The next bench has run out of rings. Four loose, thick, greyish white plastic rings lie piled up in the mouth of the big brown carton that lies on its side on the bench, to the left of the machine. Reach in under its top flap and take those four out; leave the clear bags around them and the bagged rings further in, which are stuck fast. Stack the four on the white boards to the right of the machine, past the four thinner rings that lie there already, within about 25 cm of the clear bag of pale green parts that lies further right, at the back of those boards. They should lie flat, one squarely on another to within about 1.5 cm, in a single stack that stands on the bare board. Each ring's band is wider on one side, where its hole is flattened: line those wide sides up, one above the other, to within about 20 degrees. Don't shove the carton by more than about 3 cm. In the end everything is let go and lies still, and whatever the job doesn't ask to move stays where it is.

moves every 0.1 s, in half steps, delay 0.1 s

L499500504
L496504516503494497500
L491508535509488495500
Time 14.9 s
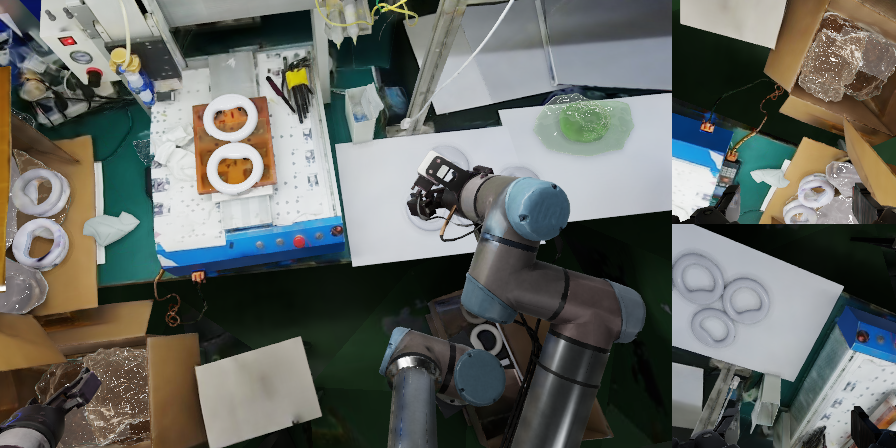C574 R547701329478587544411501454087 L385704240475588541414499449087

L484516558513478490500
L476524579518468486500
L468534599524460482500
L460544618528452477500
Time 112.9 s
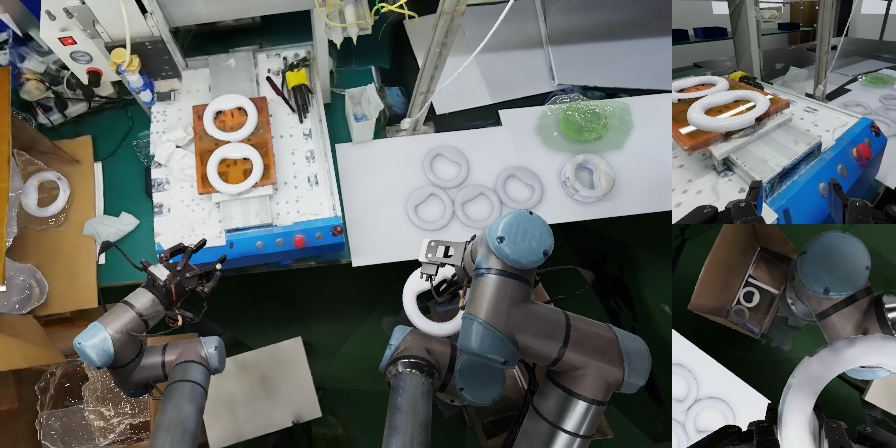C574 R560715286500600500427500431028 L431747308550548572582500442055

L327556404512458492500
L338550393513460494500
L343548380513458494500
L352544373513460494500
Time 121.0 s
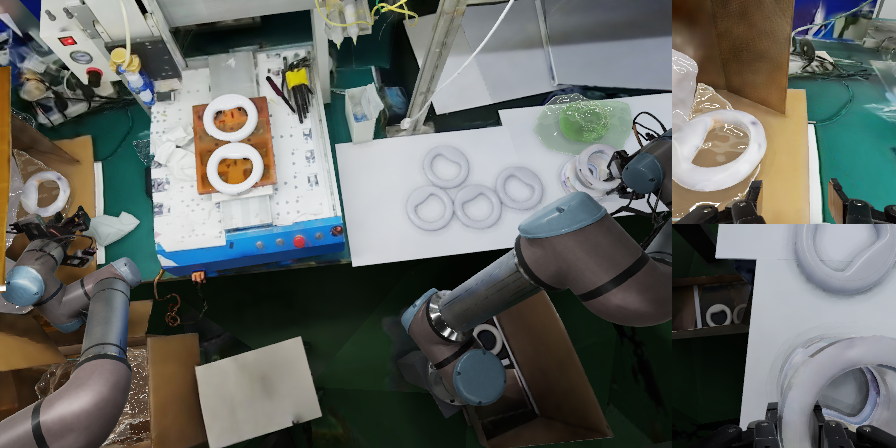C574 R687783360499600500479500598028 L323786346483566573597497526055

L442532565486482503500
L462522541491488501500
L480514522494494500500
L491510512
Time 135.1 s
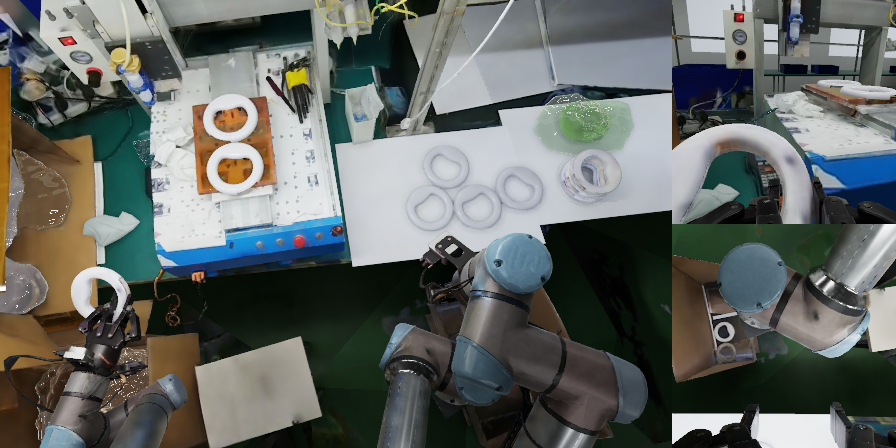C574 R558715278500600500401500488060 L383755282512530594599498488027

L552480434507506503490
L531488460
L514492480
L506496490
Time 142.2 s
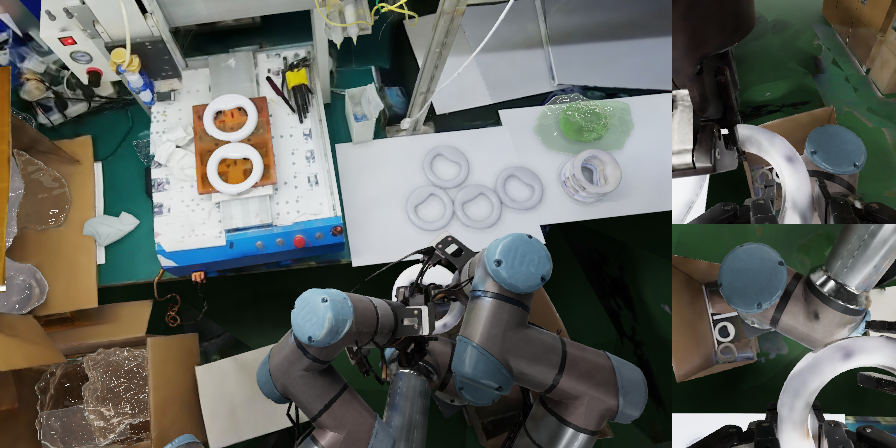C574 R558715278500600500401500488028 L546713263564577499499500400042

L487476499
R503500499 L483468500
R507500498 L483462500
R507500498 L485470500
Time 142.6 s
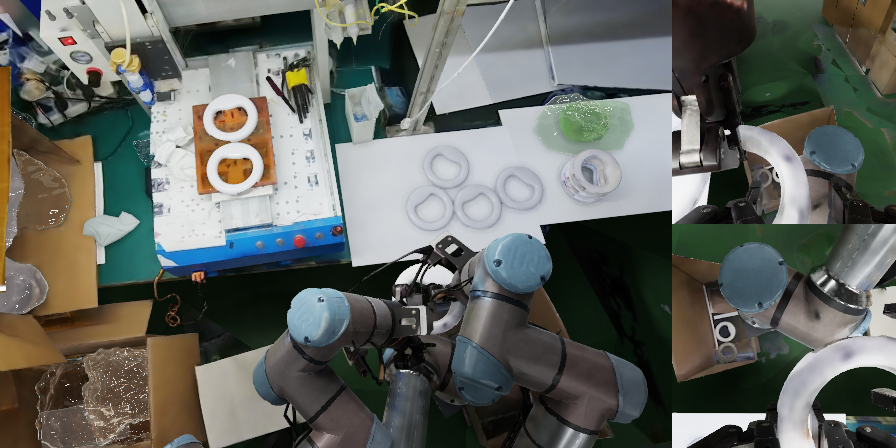C574 R559715278500600500401500488028 L545710263564577499499500400055

R509500499 L485470500
R509500499 L485472500
R509500499 L487474499
R509500499 L487474499
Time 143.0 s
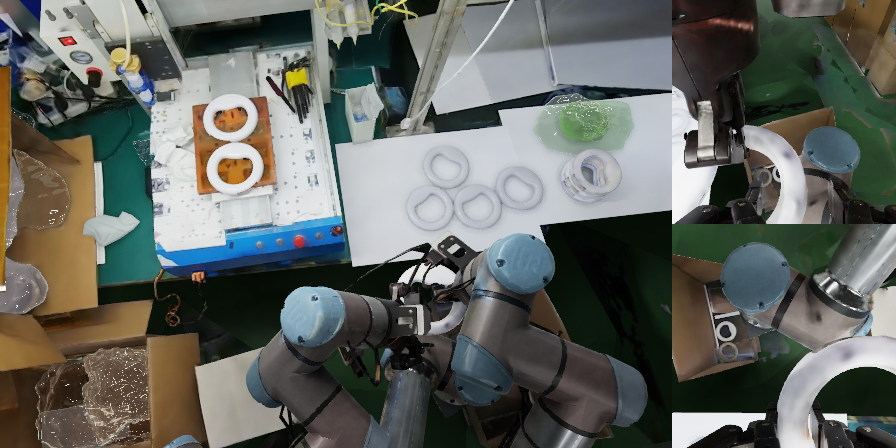C574 R560715278500600500401500488028 L543707263564577499499500400055

R507500498 L487474499
R507500498 L489476500
R507500498 L489478500
R507500498 L489480500
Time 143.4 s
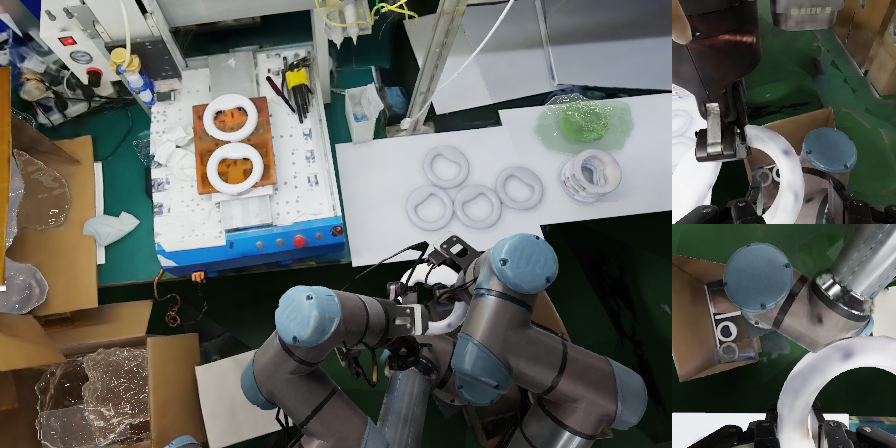C574 R561715278500600500401500488028 L542704263564577499499500400055

R507500498 L491482501
R505500498 L491484501
R505500498 L491484501
R504500500 L494486500
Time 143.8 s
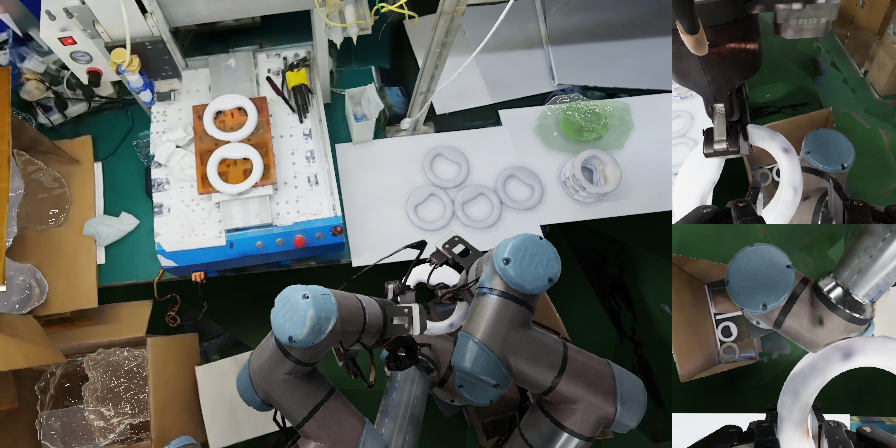C574 R561715278500600500401500488028 L541701263564577499499500400055

R504500500 L494488500
L494490500
L496490500
R503500499 L496490500
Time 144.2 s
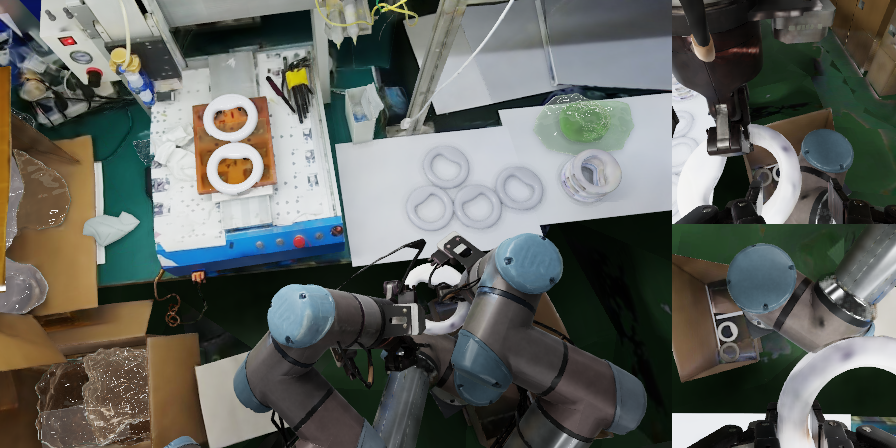C574 R562715278500600500401500488028 L540700263564577499499500400055

L496492500
L496492500
R503500499 L496492500
L496492500
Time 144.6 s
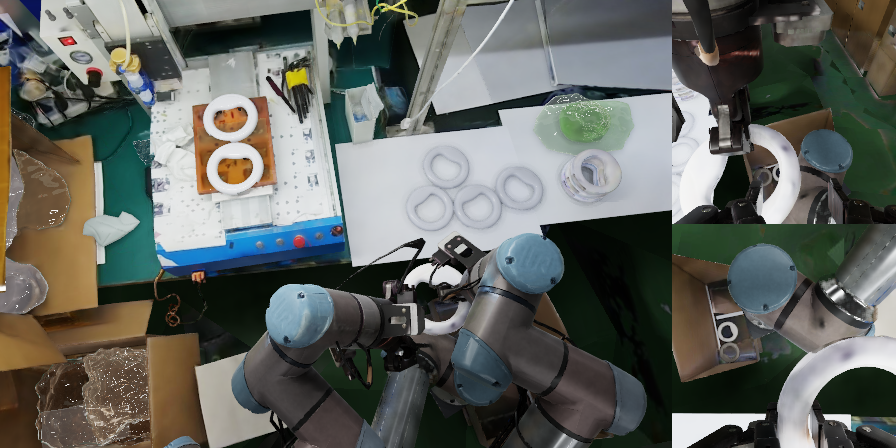C574 R562715278500600500401500488028 L540699263564577499499500400055

L496492500
R503500499 L496492500
L496492500
L496492500
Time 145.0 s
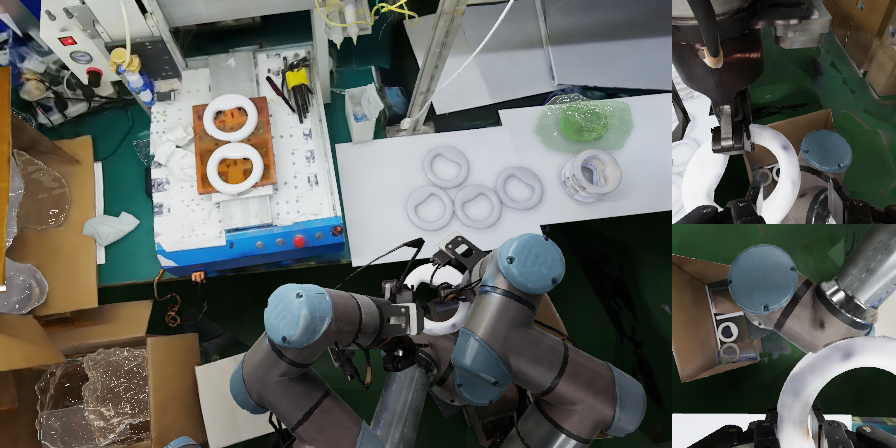C574 R563715278500600500401500488028 L540698263564577499499500400055

R503500499 L496492500
L496494500
L497496501
L497496501
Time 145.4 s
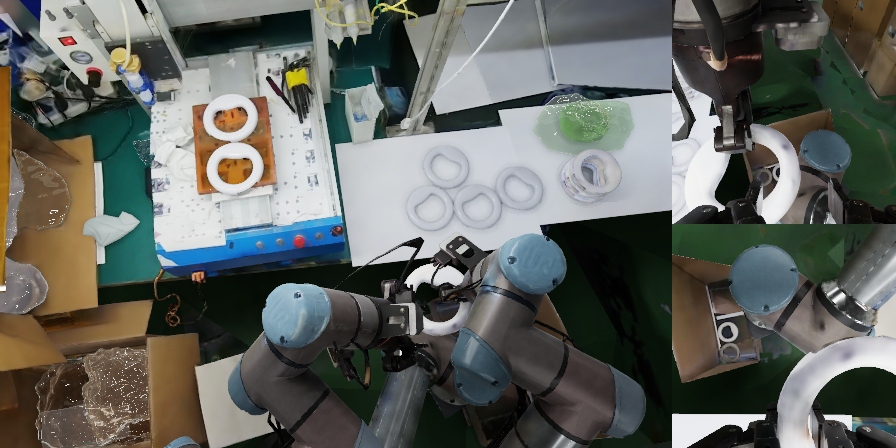C574 R563715278500600500401500488028 L539697263564577499499500400055

hold
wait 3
L490510520501496498500
L467534569500484494500
L428566629503468488500
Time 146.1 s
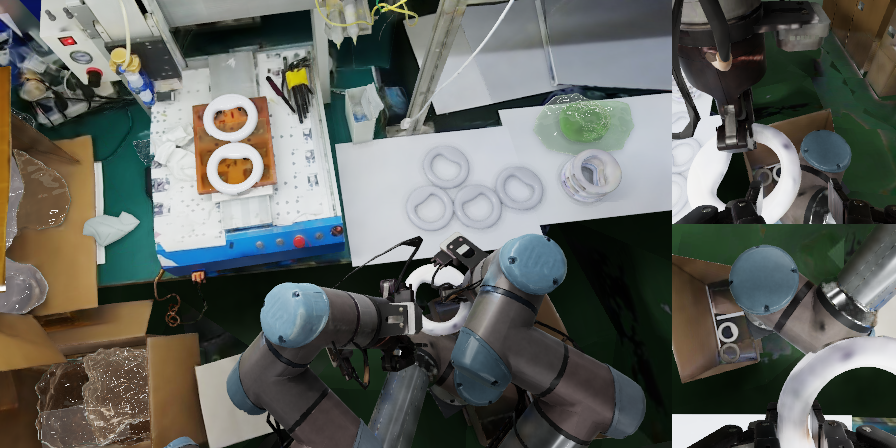C574 R563715278500600500401500488028 L538697263564577499499500400055

L382600681503452482500
L394588656502458484500
L362598665503452482500
L350598652505452483500
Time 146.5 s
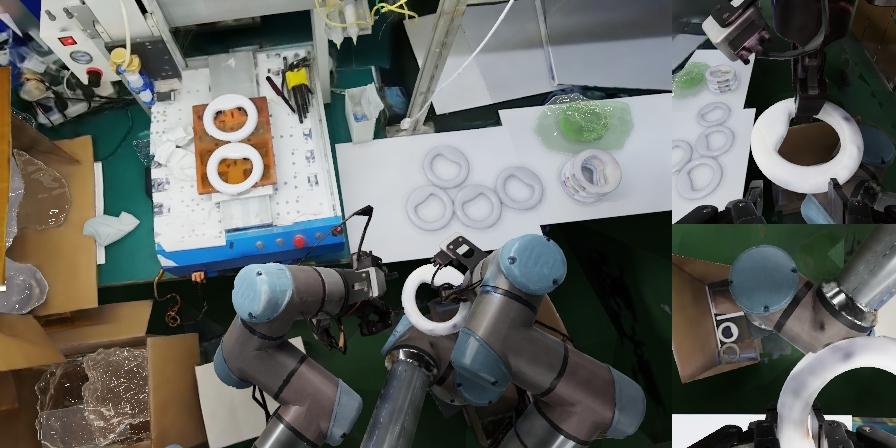C574 R563715278500600500401500488028 L528705281568572511515501401055

L362586626504458484500
L394564590504470491500
L432542553502482494500
L464526527501490498500
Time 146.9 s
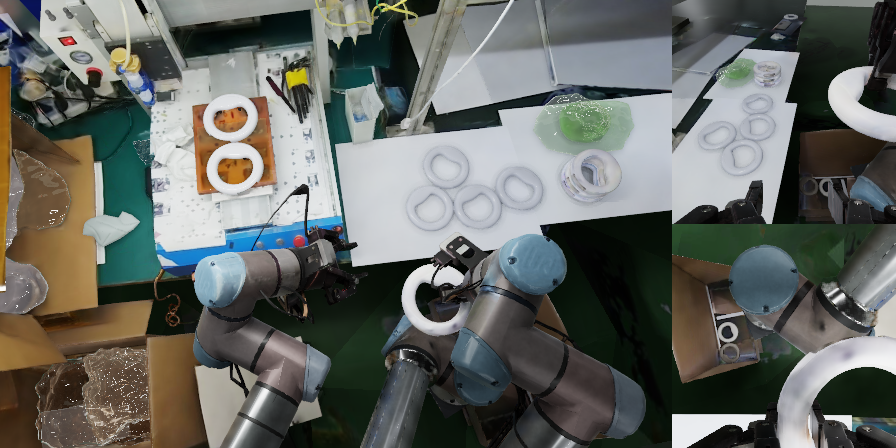C574 R563715278500600500401500488028 L512715296570568524531501405055

L482516512
L493510506
L497508503
L497506501
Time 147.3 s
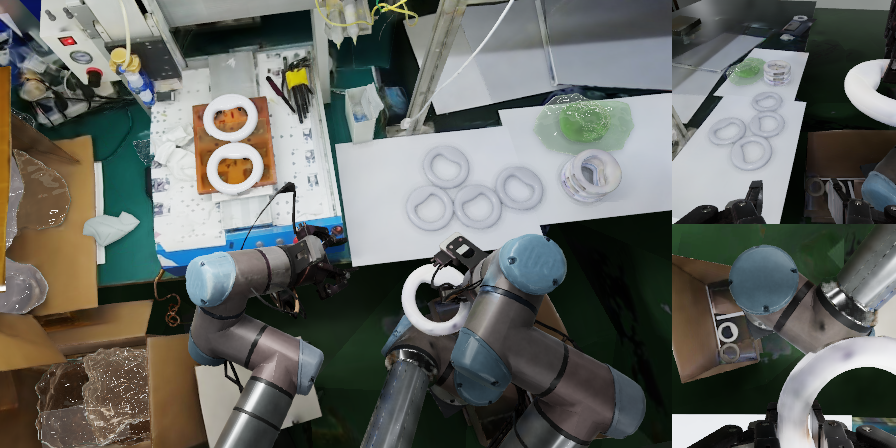C574 R563715278500600500401500488028 L509717299569567526534501406055

L499506502
L500506500
L500506500
L500506500
L500506500
L500506500
L500504500
L500504500
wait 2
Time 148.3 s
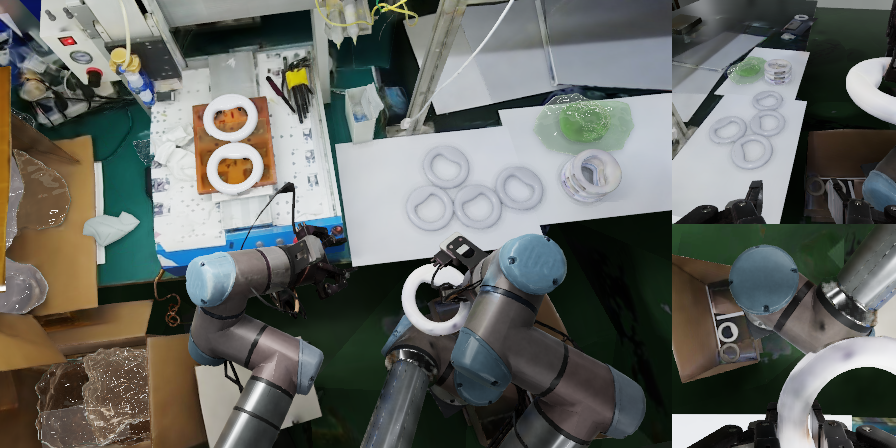C574 R563715278500600500401500488028 L509717299569567526534501406055

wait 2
R503498508500502500490
R518494526500508500490
R538490556500518500490
R567484593500530500490
R599482631500542500490
R633486666500554500490
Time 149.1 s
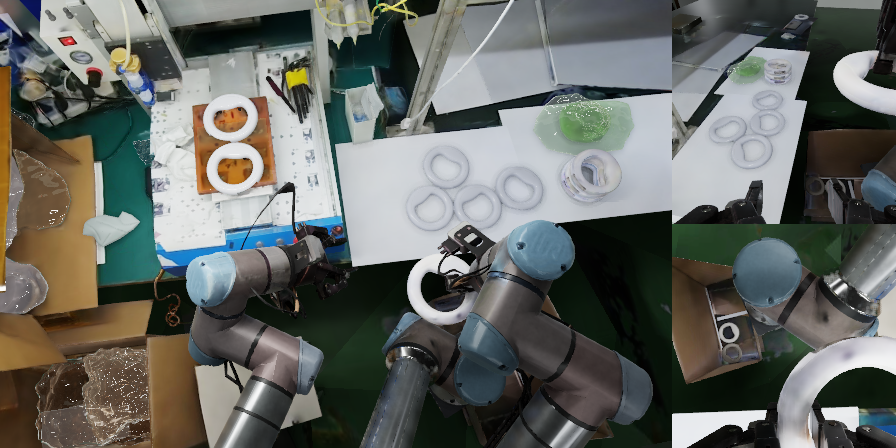C574 R567714284500600500400500494028 L509717299569567526534501406055

R666498696500564500490
R638502657500552500490
R663516671500560500490
R691536682501566498490
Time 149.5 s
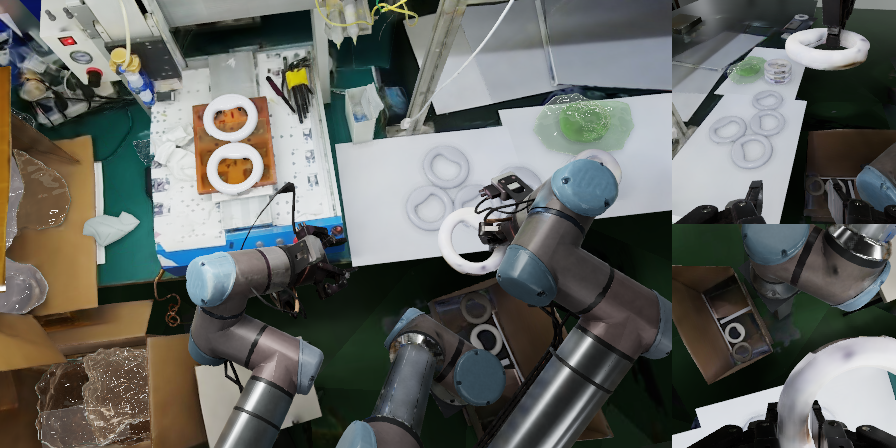C574 R584713304500600500401500517028 L509717299569567526534501406055

R658532646501554498490
R692556661501562498490
R724580669501568498490
R684570634500556500490
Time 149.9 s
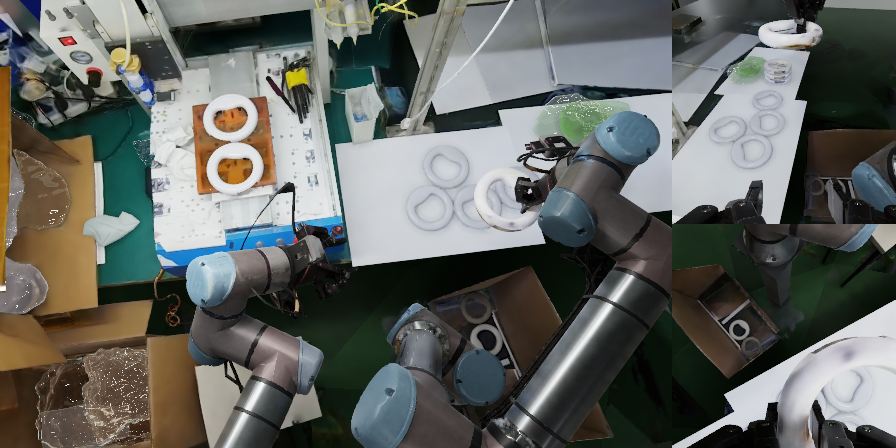C574 R604718324500600500409500541028 L509717299569567526534501406055

R716598640500564500490
R659576599500548500490
R692606607501556498490
R720634608501564498490
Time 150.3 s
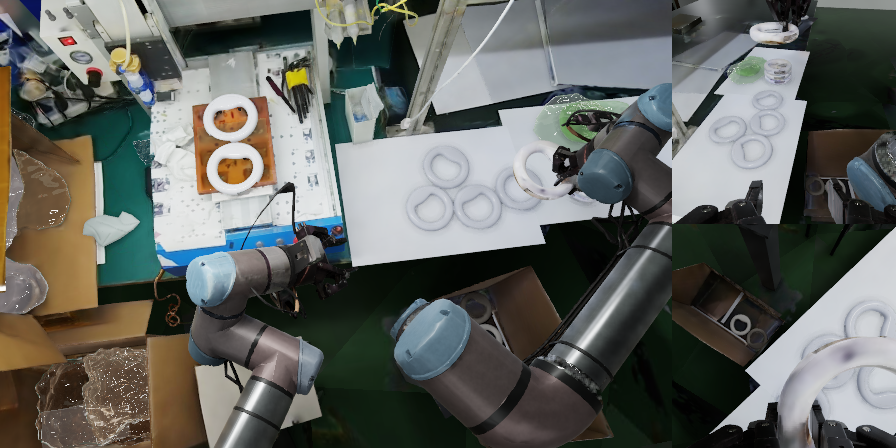C574 R628728340500600499422500562028 L509717299569567526534501406055

R681614586501552498490
R702640583500558500490
R708658573500560500490
R664630553500548500490
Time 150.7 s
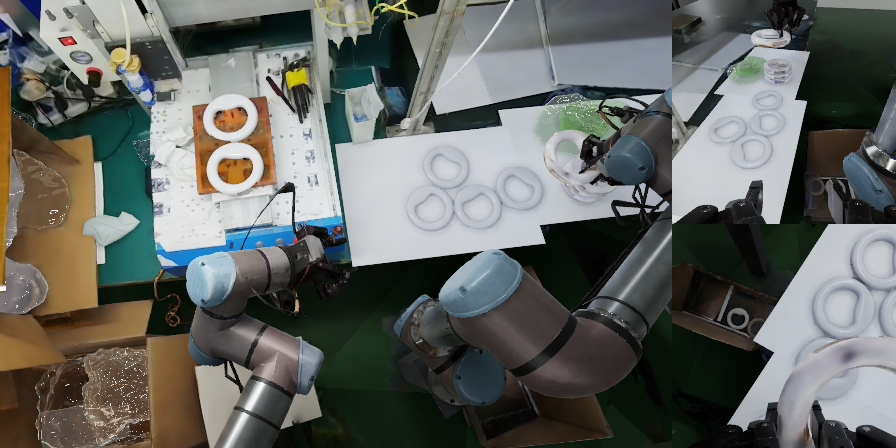C574 R652743352500600499438501579028 L509717299569567526534501406055

R669644547500550500490
R661648537500548500490
R654650530501548498490
R638638522501542498490
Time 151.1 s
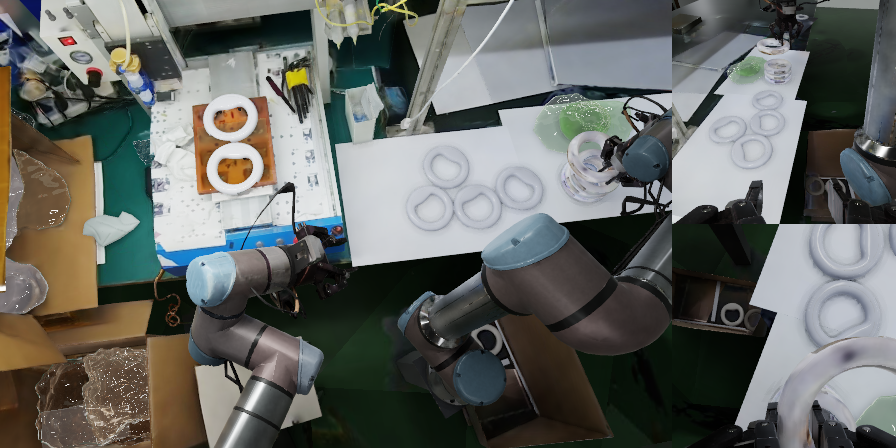C574 R673760358500600499456501590028 L509717299569567526534501406055

R604608515501532498490
R568572507500522500490
R539540505500512500490
R521520502500506500490
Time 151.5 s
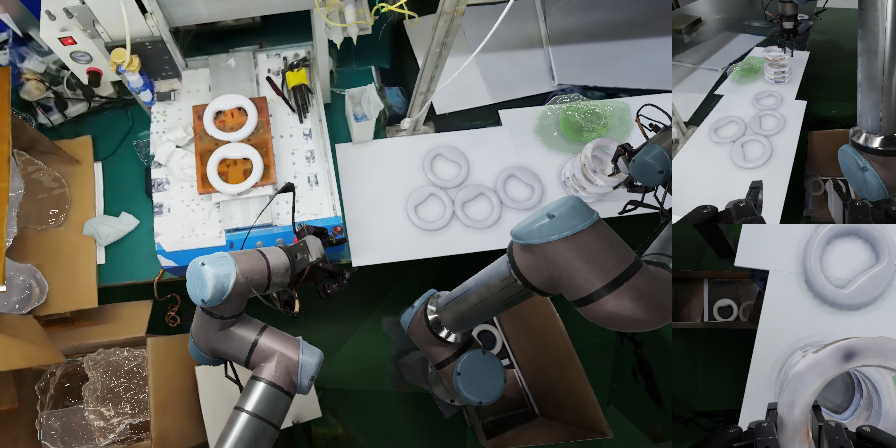C574 R686774360500600499470501595028 L509717299569567526534501406055

R510508502
R506504500
hold
hold
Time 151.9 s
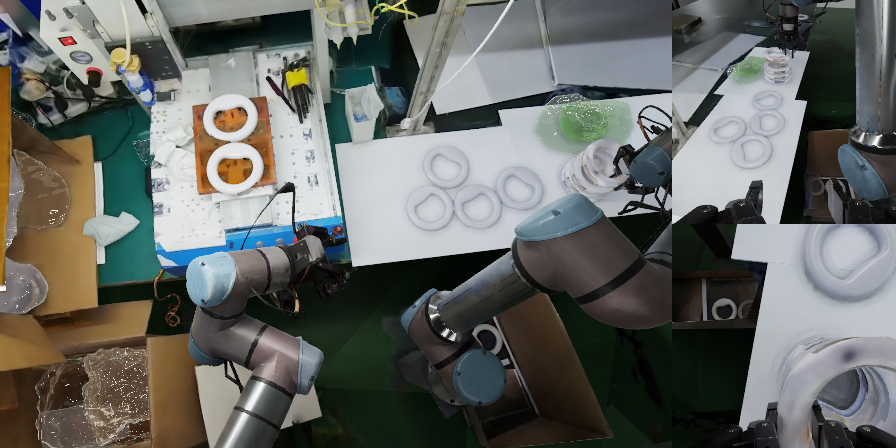C574 R688776360500600499472501596028 L509717299569567526534501406055

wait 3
R501508503
R501518503
R501526503
R500534500498502499490
R498534499
R498532499
